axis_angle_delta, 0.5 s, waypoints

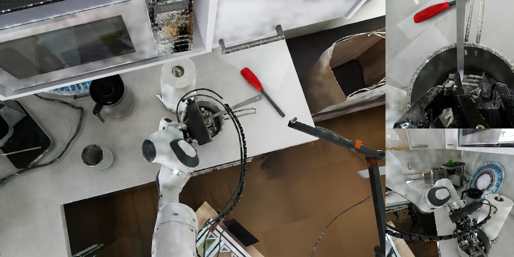R 367 -519 116, -12 -69 -71, -89 39 -22, 36. Camera 230 -290 1294, 13 -14 -98, -73 -68 0

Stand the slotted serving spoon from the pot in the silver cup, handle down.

position: 0.5 -2.8 -2.0; rotation: -0.84 0.50 -0.23 0.8
